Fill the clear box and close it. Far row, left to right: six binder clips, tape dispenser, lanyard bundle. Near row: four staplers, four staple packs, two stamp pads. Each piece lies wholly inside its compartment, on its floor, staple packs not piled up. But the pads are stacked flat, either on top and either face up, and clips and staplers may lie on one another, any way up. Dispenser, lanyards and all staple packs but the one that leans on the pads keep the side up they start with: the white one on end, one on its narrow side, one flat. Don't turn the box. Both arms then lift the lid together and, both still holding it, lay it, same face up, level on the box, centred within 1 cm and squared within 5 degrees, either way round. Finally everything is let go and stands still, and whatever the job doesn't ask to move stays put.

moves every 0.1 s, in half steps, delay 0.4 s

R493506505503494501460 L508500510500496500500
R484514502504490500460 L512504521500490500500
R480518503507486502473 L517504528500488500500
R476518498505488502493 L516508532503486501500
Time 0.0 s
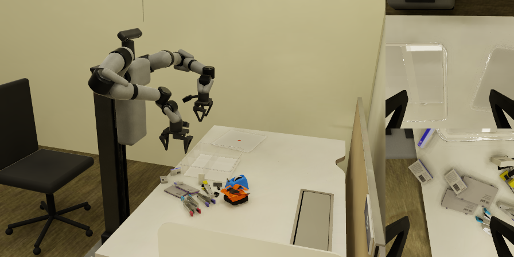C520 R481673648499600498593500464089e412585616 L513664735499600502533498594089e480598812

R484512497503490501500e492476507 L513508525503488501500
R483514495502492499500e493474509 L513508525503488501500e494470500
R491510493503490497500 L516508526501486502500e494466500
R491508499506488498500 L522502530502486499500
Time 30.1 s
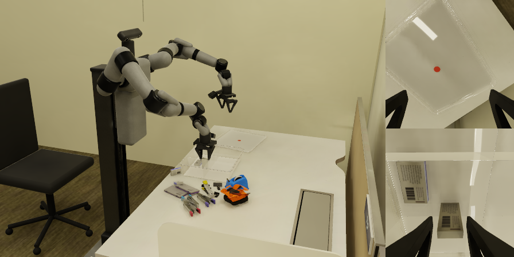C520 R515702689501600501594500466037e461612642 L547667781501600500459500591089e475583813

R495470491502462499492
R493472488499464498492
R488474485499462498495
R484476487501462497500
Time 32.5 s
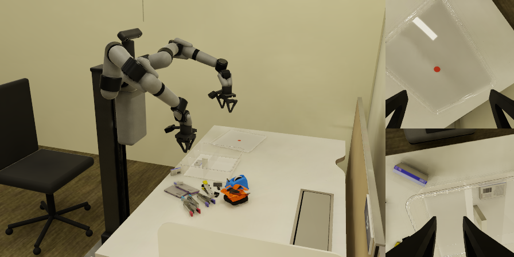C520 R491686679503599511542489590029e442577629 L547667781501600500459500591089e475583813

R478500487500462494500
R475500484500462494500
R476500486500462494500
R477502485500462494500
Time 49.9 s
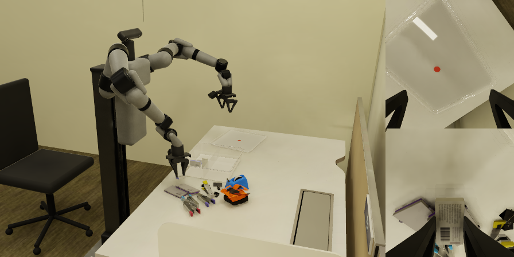C520 R485700644509598480594498533029e432585623 L547667781501600500459500591089e475583813

R491488499
R489502500
R488502502
R490502502
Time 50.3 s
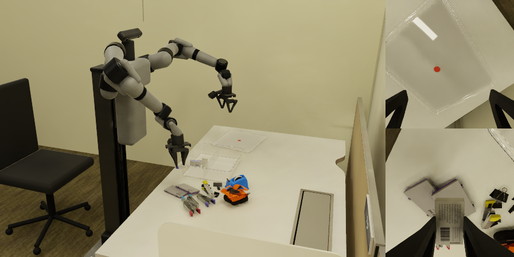C520 R486688644509598480594498533029e426577623 L547667781501600500459500591089e475583813

R494502502
R498500501500500500490
hold
R512490521502508499504
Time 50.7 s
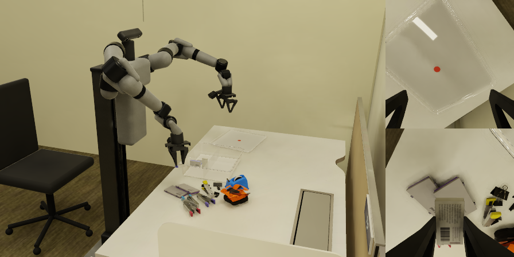C520 R485687643508598480595498533029e425576623 L547667781501600500459500591089e475583813

R528480541506514498500
R542474557509518495500
R543478565510518492490
R537490565511518496490
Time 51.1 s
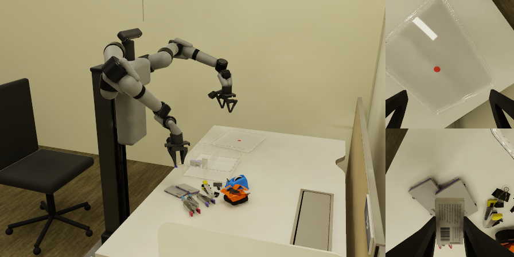C520 R484687644507598481595499531029e425576623 L547667781501600500459500591089e475583813

R538494569511518496504
R542498568509518497500
R539502571509518497500
R541502570511518496490
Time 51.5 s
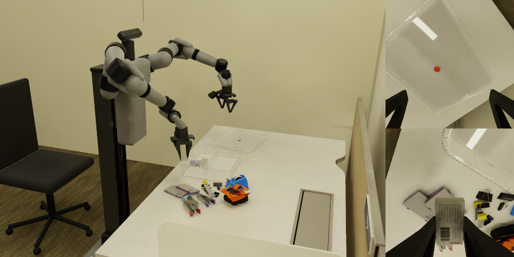C520 R490683654508599485598495518029e430578623 L547667781501600500459500591089e475583813

R543502570511518494490
R544502567509520495504
R544504567509520497500
R545502569511518496500
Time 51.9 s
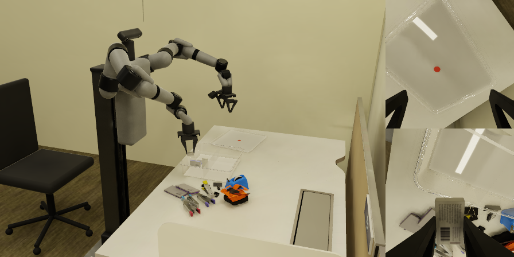C520 R498682669507599492600493503029e440586625 L547667781501600500459500591089e475583813

R544502567511520496490
R541502566509520497490
R539504565509518497504
R527502543506512498500
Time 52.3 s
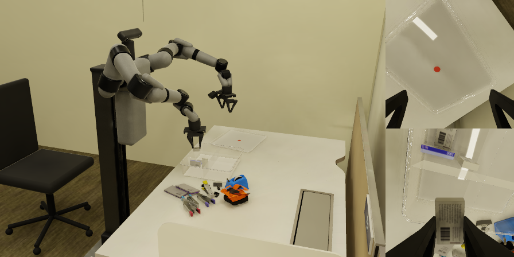C520 R506682681509600498599491488029e449596630 L547667781501600500459500591089e475583813

R521510533506510498500
R521516528506512498490
R519514516504510499490
R510516516504506499504
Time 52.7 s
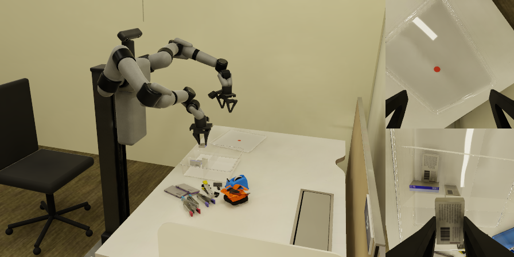C520 R512682692510600502597491477029e456604635 L547667781501600500459500591089e475583813

R512518508501506497500
R510524503501508497500
R510518503501506497490
R511512500
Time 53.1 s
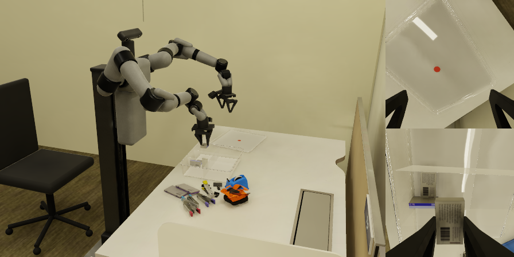C520 R515685696510599505596492472029e458610638 L547667781501600500459500591089e475583813

R512508498499502496504e507498506
R512508498e506494504
R508508499
R505510502499500498490
